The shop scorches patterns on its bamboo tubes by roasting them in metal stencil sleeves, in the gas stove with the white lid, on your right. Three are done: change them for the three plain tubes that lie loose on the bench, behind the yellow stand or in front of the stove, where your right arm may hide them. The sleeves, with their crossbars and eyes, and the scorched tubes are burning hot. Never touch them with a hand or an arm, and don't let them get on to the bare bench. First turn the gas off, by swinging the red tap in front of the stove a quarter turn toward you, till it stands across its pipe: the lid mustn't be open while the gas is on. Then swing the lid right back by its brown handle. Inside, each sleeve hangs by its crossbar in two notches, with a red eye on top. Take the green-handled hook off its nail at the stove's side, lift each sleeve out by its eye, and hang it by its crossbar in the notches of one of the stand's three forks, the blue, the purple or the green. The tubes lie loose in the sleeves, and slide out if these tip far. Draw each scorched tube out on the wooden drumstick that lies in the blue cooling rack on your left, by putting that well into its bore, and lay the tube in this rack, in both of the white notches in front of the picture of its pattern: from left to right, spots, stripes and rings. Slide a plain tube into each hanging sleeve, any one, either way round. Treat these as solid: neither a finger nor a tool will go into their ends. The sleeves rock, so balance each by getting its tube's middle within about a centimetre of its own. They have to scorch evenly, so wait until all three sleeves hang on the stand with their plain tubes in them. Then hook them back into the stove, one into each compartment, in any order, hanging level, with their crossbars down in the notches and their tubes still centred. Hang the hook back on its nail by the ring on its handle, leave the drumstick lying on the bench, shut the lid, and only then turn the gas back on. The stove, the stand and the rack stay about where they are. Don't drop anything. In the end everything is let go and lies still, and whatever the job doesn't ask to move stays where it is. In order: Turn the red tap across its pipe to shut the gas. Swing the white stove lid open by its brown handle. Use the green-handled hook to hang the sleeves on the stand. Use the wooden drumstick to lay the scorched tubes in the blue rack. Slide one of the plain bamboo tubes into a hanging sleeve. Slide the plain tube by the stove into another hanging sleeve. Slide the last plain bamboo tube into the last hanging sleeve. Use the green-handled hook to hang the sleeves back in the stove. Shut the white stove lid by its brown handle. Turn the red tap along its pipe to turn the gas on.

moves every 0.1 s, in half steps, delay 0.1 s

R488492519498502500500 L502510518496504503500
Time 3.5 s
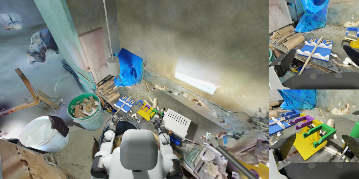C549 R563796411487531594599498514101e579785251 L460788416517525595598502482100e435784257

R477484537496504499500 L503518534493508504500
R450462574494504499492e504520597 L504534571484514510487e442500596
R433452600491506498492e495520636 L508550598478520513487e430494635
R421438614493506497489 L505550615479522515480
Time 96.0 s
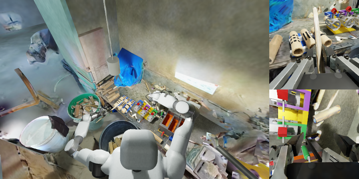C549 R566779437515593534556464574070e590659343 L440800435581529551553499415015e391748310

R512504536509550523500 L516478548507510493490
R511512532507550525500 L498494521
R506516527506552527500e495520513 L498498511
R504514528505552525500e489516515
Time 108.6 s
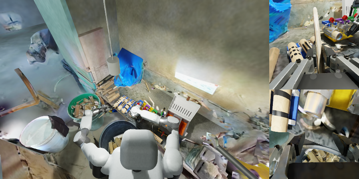C549 R503815419493595531594517471064e588730351 L442797441584525548549500413015e399749323

R522470459483448487506
R530474457485448487505
R537478452485446485500
R551484442485446485500
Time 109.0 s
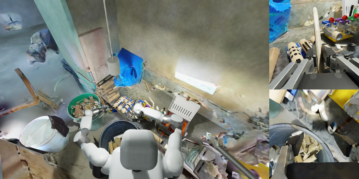C549 R509810408493599515599505510070e594718352 L442797441584525548549500413015e399749323

R563488438485448487500
R585500427483450487500e482234514
R622500430488450480500e427202501
R655508419487448476500e406248479
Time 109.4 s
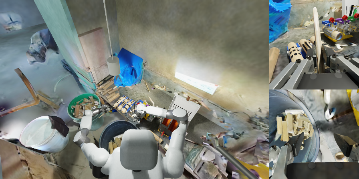C549 R517810394494600502590505544070e593691352 L442797441584525548549500413015e399749323

R678510410485448477500e432322465
R664508413485454479500e466394466
R627510423488464482500
R566508446490476492500
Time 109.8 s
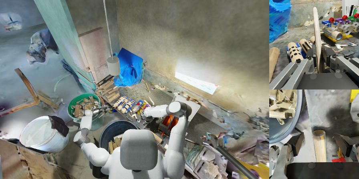C549 R546812377509599494569499572070e583664348 L442797441584525548549500413015e399749323

R539504463493486497500e480476494
R518500488498494498500e473478497
R512498498
hold
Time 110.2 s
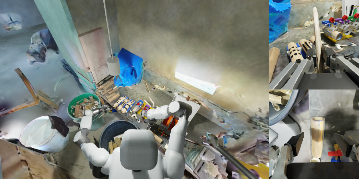C549 R551813372511599491565500576070e582662348 L442797441584525548549500413015e399749323

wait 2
R500528498
R501556496500502500500
R502584489
R503596493500504500500e481570535
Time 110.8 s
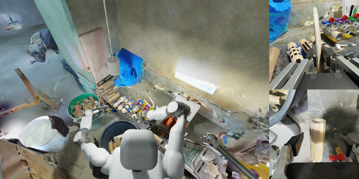C549 R551823372510599491566500575070e580667351 L442797441584525548549500413015e399749323

R503578495e483558526
R504554497
R501526504502500500460
R500508500500500500460
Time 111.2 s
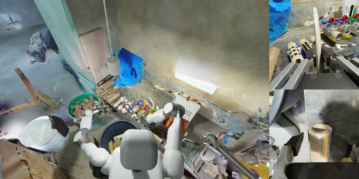C549 R552834372510599491567500574059e578676355 L442797441584525548549500413015e399749323

R500500500500500500460
R500500500500500500460
R500500500500500500460
R500500500500500500460
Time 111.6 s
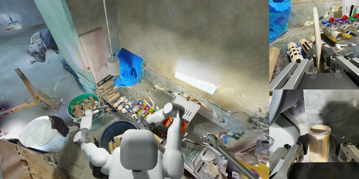C549 R552834372510599491567500574044e578676355 L442797441584525548549500413015e399749323

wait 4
R497476496
R494452493
R479420496502490500490
R463400497504480499490
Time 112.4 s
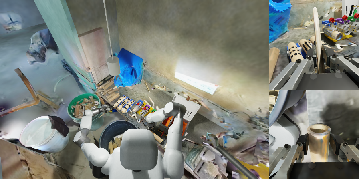C549 R551826371511599491565500576044e577670353 L442797441584525548549500413015e399749323

R438426509508462500490
R426462517512448500490
R418484517512442500490
R417488521512440500490
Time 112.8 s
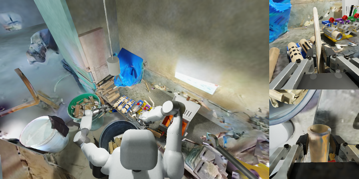C549 R538815374514599503536492593044e569662350 L442797441584525548549500413015e399749323

R417490521512442498490
R419490521512442498490e466508505
R419492525512442500490e488518511
R419496523510444500490
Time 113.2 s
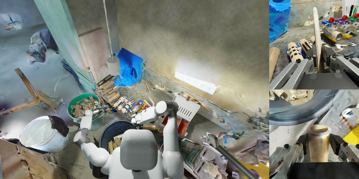C549 R522814380511598518492483598044e561662351 L442797441584525548549500413015e399749323

R422504520508442500490
R427512521507442503490
R435522520505442503490
R441528520505442505490
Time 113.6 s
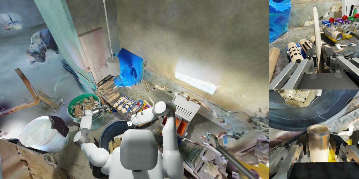C549 R508816386501596527450477584044e560668354 L442797441584525548549500413015e399749323

R453526518503452505490
R467524517502462502490e513538514
R488518521502476500490e527538513
R501514522498490502490
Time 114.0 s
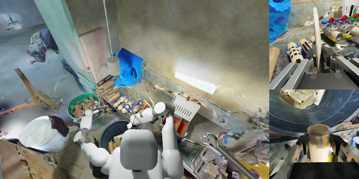C549 R501821389491596528428475565044e562675356 L442797441584525548549500413015e399749323

R503506516
R502502508e513510502
Re511508502
hold
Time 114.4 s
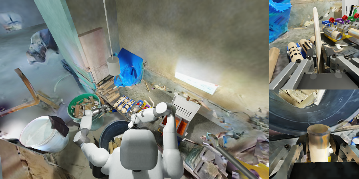C549 R502822391490596527427475564044e564678357 L442797441584525548549500413015e399749323

hold
hold
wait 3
R505500505500504502490
R508500511
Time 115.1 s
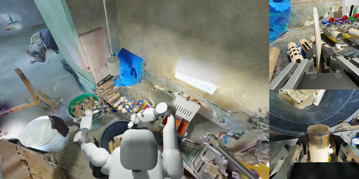C549 R501821392490596527428474564044e566679357 L442797441584525548549500413015e399749323

R513500516e539526502
R516500517e546530503
R514500518
R512496518
